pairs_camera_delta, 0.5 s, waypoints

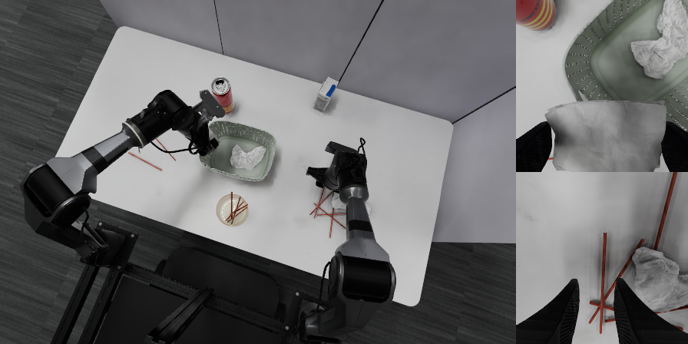R 201 35 890, -1 23 97, 94 33 -7, 24. L -149 -99 836, 11 13 99, 59 79 -17, 81. Camera 945, 0 -22 -98

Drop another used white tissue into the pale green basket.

R: position x=+5 y=+2 z=+1 rotation rx=-0.6 ry=+0.3 rz=-0.2 grip=-1 | L: position x=+61 y=+7 z=+9 rotation rx=+3.2 ry=+4.6 rz=+5.3 grip=-41
